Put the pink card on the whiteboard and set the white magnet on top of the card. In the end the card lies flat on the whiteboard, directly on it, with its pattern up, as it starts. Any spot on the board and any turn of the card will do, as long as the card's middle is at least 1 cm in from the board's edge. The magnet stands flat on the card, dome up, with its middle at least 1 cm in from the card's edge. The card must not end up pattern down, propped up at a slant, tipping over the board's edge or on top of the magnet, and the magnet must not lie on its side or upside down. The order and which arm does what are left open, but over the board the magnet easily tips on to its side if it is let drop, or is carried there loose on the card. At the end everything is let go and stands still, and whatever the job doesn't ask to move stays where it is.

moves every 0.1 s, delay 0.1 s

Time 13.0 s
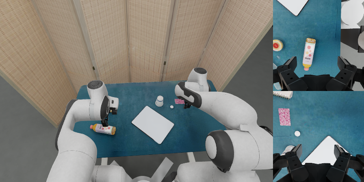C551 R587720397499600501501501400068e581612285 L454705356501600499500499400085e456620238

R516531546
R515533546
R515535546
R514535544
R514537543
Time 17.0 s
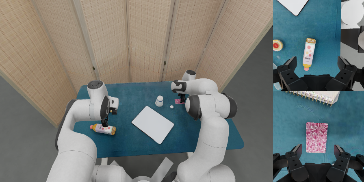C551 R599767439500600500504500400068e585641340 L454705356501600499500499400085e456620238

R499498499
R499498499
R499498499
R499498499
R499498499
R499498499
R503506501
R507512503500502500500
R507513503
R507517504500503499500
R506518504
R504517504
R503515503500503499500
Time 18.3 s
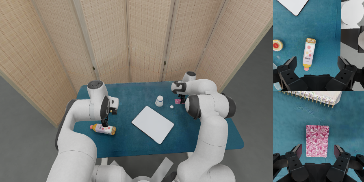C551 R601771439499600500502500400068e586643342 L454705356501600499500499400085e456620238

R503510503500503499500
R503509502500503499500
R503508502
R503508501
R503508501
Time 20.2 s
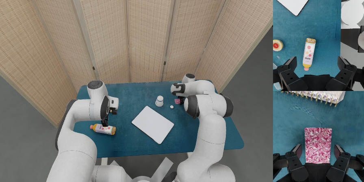C551 R601777440499600500500500400068e586647344 L454705356501600499500499400085e456620238

hold
hold
hold
hold
R499500499500500500460
R499500499500500500460
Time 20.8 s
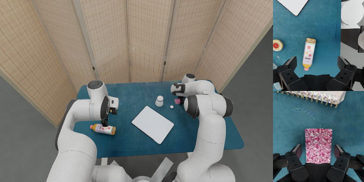C551 R602777440500600500499500400066e586647344 L454705356501600499500499400085e456620238

R499500499500500500460
R499500499500500500460
R499501498500500500460
R499501498500500500460
R499501498500500500460
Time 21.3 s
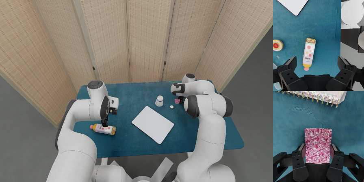C551 R602777441500600500499500400051e586647344 L454705356501600499500499400085e456620238

R499501498
R499501498
R500501498
R500501498
R500501498
R500501498
R500501498
R500500498
R500500498
R500500498
R500500498
R500500498
R500500498
R500500498
R500500498
R500500498
R500500498
R499495497
R499489497
R493477491
R487466485
R477464475
R469467467
R464473460
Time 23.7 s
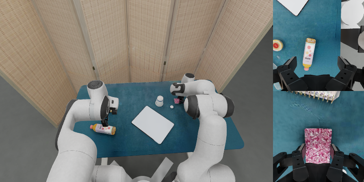C551 R598773438500600501499501400051e585643342 L454705356501600499500499400085e456620238

R473480467
R473485467
R474487467
R471488464
R476488471
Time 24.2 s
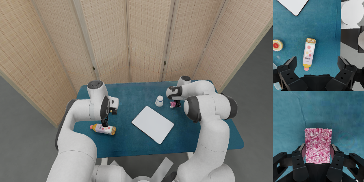C551 R587770426499600500499500400051e580635334 L454705356501600499500499400085e456620238

R474487470
R472486469
R468487466
R474487472
R472487471
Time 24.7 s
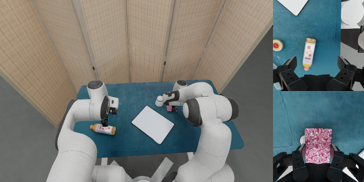C551 R576770414499600500498500400051e576630328 L454705356501600499500499400085e456620238

R471486470
R468487467
R475487473
R473487472
R472487471
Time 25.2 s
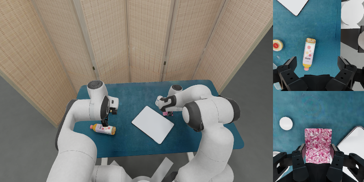C551 R567770405499600500498500400051e574626323 L454705356501600499500499400085e456620238

R468487467
R474487474
R473488472
R472488472
R470489470
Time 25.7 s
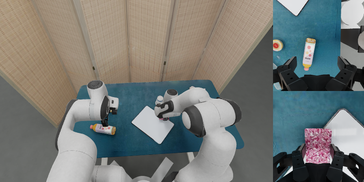C551 R557770394499600499498499400051e571623318 L454705356501600499500499400085e456620238

R474489475
R477493478
R482497483
R485499486
R487500488
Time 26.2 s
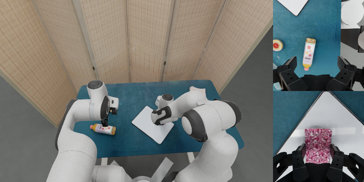C551 R548771385499600500498499400051e569621314 L454705356501600499500499400085e456620238

R490498493
R492499496
R493501499
R494503500
R494505501
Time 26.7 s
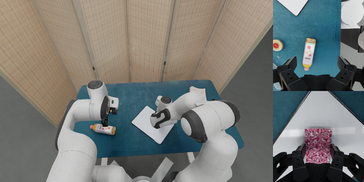C551 R546772382499600500498500400051e568621314 L454705356501600499500499400085e456620238

R494504502
R494506503
R494508503
R494507504
R494505504
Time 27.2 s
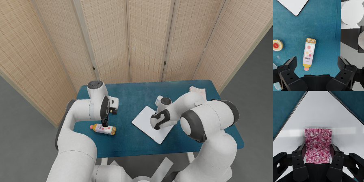C551 R546774381499600500497500400051e568622315 L454705356501600499500499400085e456620238

R494503504
R493501505
R493500505
R493500505
R494500505
R494500505
R495500505
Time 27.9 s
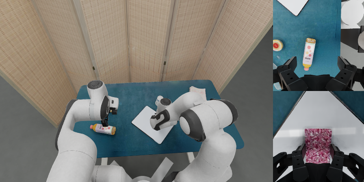C551 R546775380499600500498500400051e567622315 L454705356501600499500499400085e456620238

R496500506
R496500506
R497500506
R497500506
R497500506
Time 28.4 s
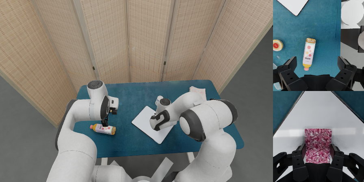C551 R545775380500600500499500400051e567622315 L454705356501600499500499400085e456620238

R497500506
R497500506
R498500506
R498501505
R499501504
R500502503
R501501502
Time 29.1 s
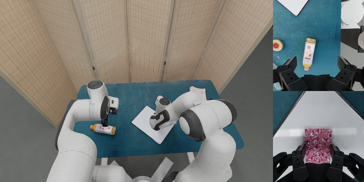C551 R545775381500600501499501400051e567622316 L454705356501600499500499400085e456620238

R501501502
R501501502
R501501502
R501501502
R501501502
R501501502
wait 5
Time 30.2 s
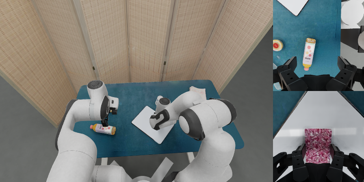C551 R545775382500600501499501400051e567623317 L454705356501600499500499400085e456620238

hold
R500499499499500500517
R500499499500500500517
R500499500500500500517
R500499500500500500513
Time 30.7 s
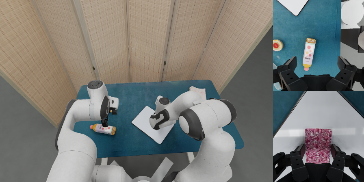C551 R545775382500600500499500400061e567623317 L454705356501600499500499400085e456620238

hold
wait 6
R500492500
R500486500
R502471501
R503456502
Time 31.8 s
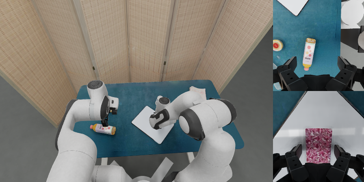C551 R545774382500600499499499400068e568622315 L454705356501600499500499400085e456620238

R512442510501500500488
R519432517501499500488
R528445524502499500489
R534462529
R536481531
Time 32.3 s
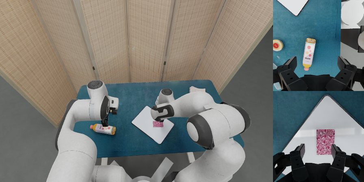C551 R549758389501600500497500400056e572617307 L454705356501600499500499400085e456620238

R536494532
R535501535
R533504537499497501500
R532506540499497501500
R531507541499497501500
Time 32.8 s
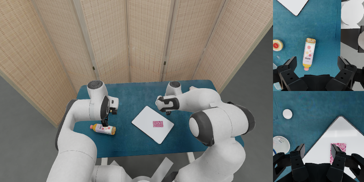C551 R564753402501600501498501400056e575619310 L454705356501600499500499400085e456620238

R530506541
R530508541
R529509541
R528510540
R523522534
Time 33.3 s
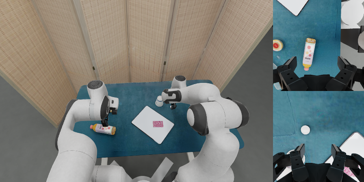C551 R575754415502600501498501400056e577623319 L454705356501600499500499400085e456620238

R517532529499499503500
R511538523499499503500
R506534518
R503531515501498502500
R500525512502498502500
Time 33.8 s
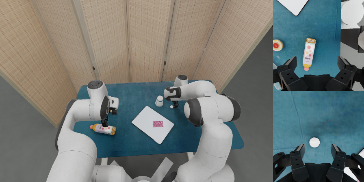C551 R582764422502600498498498400056e578630329 L454705356501600499500499400085e456620238

R499520510502498502500
R499516509502498502500
R499511508503498503500
R499509508503498503500
R499509507503498503500
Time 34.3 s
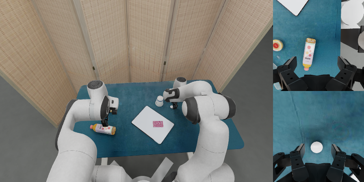C551 R582771423502600498498498400056e578634334 L454705356501600499500499400085e456620238

R498510506502498502500
R498509506502499502500
R497510506502499502500
R497510507503499502500
R497507507503499502500
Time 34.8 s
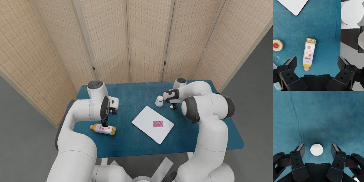C551 R583774423502600498498498400056e578636335 L454705356501600499500499400085e456620238

R497505506502499502500
R497503506502499502500
R497502506502499503500
R497501506502499503500
R497501506502499502500
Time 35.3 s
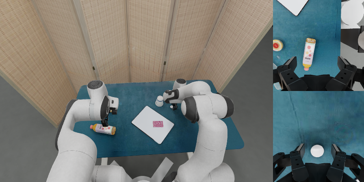C551 R583775424502600498498498400056e578636336 L454705356501600499500499400085e456620238

R497501505502498502500
R497502505502498502500
R497502505502498502500
R497502505502498502500
R497502505502498502500
R497502505502498502500
R497502504502499502500
R498501503
R498501502
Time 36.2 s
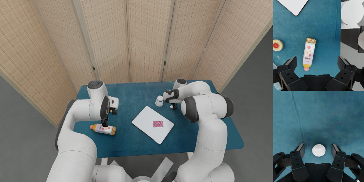C551 R582775425501600499499500400056e578637336 L454705356501600499500499400085e456620238

hold
hold
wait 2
R495500499
R492500497
R493500497
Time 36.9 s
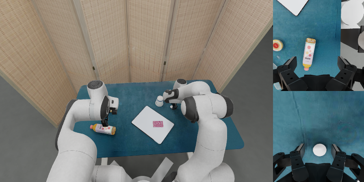C551 R582775425500600500499500400056e578637336 L454705356501600499500499400085e456620238

R495500496
R497500496
R499500496
R500500496500501500460
R500500496500501500460
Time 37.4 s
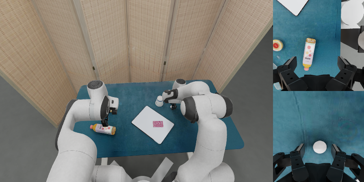C551 R580775425500600500500500400054e577637336 L454705356501600499500499400085e456620238

R500500496500501500460
R500500496500500500460
R500500496500500500473
R500500496500500500473
R500500496500500500473
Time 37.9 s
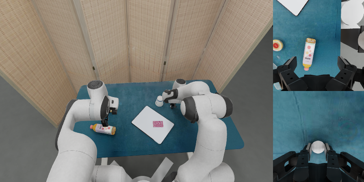C551 R580775425500600500500500400027e577637336 L454705356501600499500499400085e456620238

R500500496
R500500496
R500500496
R500500496
R500494496
R500489496
R499476495
R498463494
R493445488
R487431481
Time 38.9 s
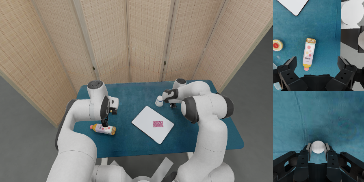C551 R580771425499600501500501400027e577634333 L454705356501600499500499400085e456620238

R479438470
R473451461
R473467457498502498490
R472482454498502498490
R472489455498502497490
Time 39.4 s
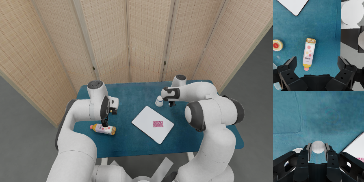C551 R570756415498600501501501400027e576624321 L454705356501600499500499400085e456620238

R474492458499502497490
R474491460500502497490
R474490460501501497490
R475489462501501497490
R474488461501501497490
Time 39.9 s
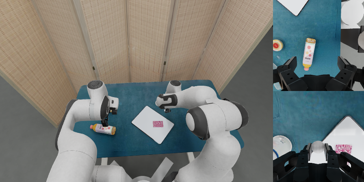C551 R560757402498600499501499400027e574620313 L454705356501600499500499400085e456620238

R473488461501501497490
R474489463502501497490
R477499465502501498490
R480509469502502498490
R483515473501502498490
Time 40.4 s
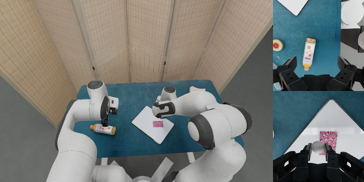C551 R548758388498600499501499400027e572617306 L454705356501600499500499400085e456620238

R489511482501502498490
R493513490
R496515497
R497517500
R497519501
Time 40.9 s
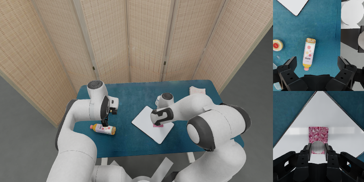C551 R546763382498600500500500400027e571617306 L454705356501600499500499400085e456620238

R497515502
R496513503
R496511504
R496510505
R497510505
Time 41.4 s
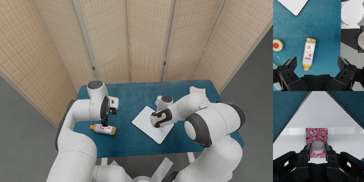C551 R546768381498600500500500400027e570619310 L454705356501600499500499400085e456620238

R497510505
R497511505
R497508505
R497506506
R497503506
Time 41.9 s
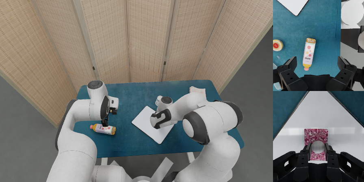C551 R546771380498600500500500400027e569620312 L454705356501600499500499400085e456620238

R496502507
R496501507
R496501507
R496501507
R496501507
R496501507
R497501507
R497501506
